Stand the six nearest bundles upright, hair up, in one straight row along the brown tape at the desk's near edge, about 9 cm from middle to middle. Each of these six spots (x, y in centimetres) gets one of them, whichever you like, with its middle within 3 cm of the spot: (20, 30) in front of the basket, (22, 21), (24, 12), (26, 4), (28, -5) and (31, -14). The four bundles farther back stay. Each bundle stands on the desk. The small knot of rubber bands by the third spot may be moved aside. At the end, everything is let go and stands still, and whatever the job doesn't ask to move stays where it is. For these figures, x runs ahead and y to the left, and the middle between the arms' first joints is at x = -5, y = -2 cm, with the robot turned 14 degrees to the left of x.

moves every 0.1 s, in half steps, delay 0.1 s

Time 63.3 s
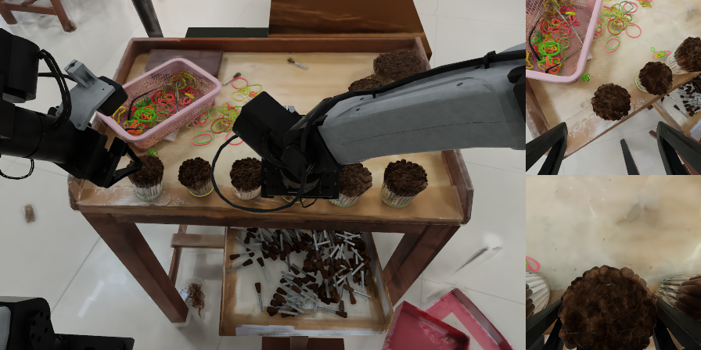C552 R509631349506587549600496495074 L435609346536579550583496445087

R483394509508502511500
R479356507510502515500
R480338489513502516500
R478338475513502518500
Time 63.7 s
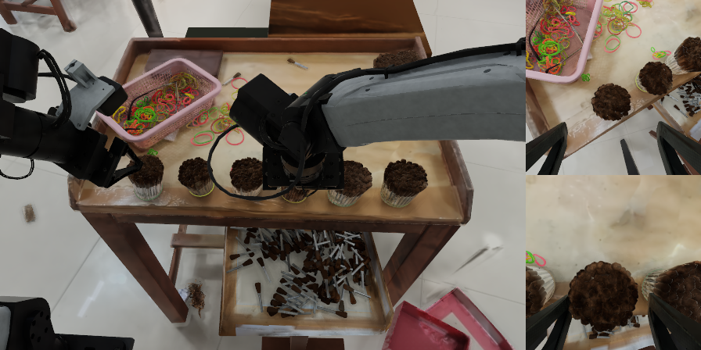C552 R510621348509588547600493495074 L435609346536579550583496445087

R485394466508500511500
R492446471505500503500
R497476482
R497480492
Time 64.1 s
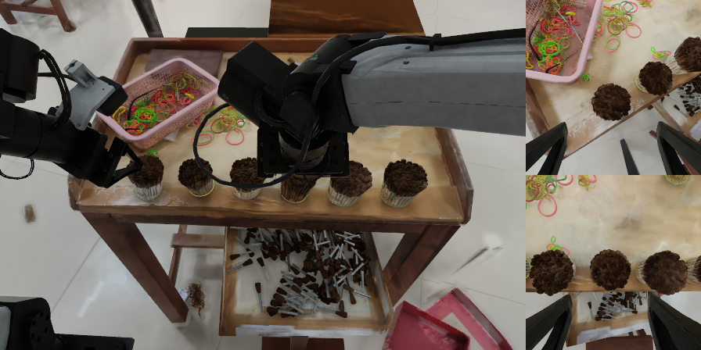C552 R508609342507587548600494496074 L435609346536579550583496445087

R498478498503504506500
R498478500503504506500
R498478500503502506500
R498478500
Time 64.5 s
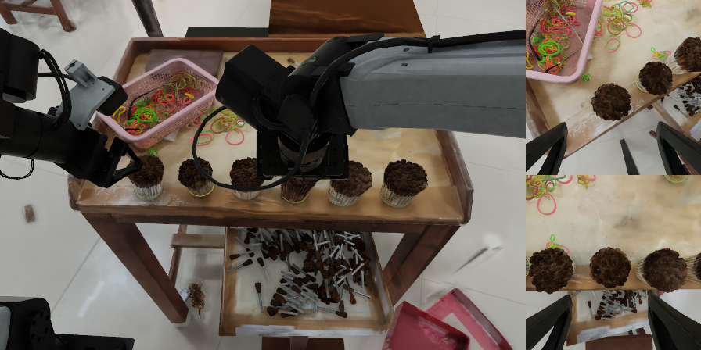C552 R508609342508587548600494496074 L435609346536579550583496445087

R496478501503502506500
R496478501503502506500
R494480503503500506500
R494484503
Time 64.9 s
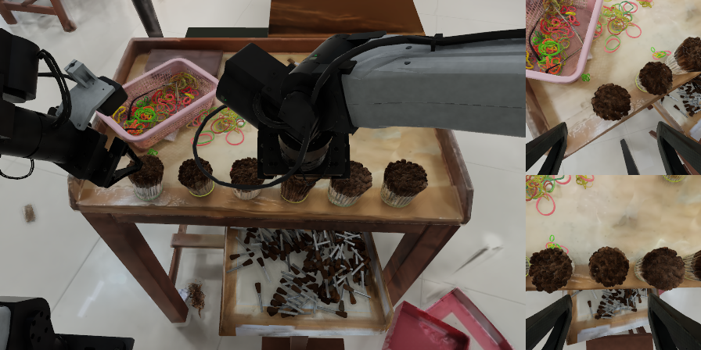C552 R508608342507587548600494495074 L435609346536579550583496445087

R498492500
hold
hold
hold
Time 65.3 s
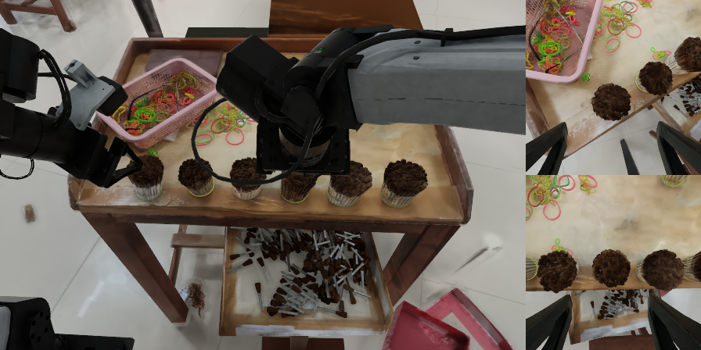C552 R508606342506587549600496495074 L435609346536579550583496445087

hold
hold
hold
hold
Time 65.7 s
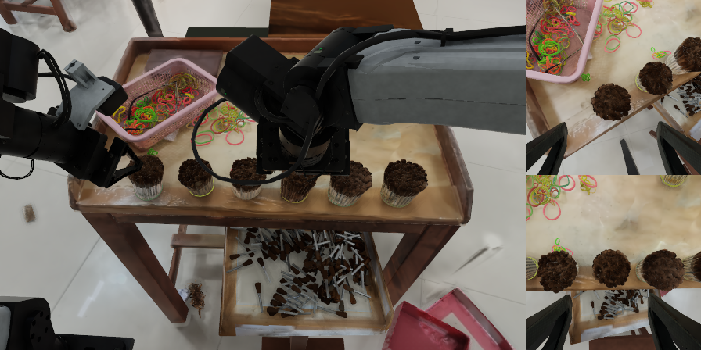C552 R508606342506587549600496495074 L435609346536579550583496445087

hold
hold
hold
hold
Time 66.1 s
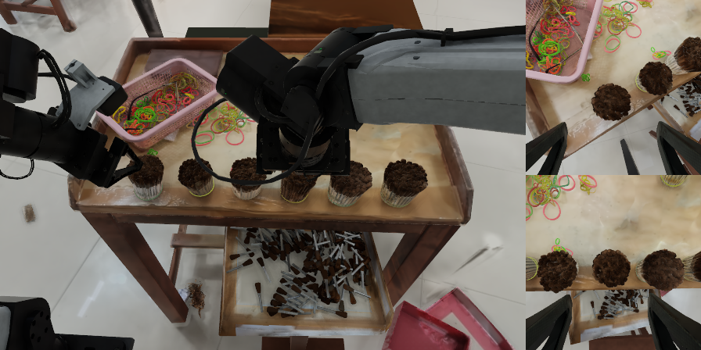C552 R508606342506587549600496495074 L435609346536579550583496445087

hold
hold
hold
hold
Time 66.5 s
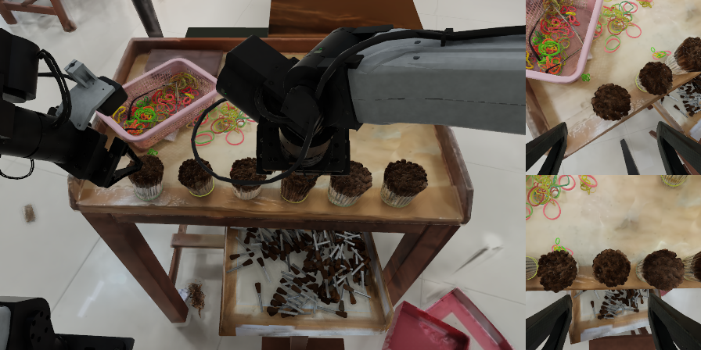C552 R508606342506587549600496495074 L435609346536579550583496445087

done
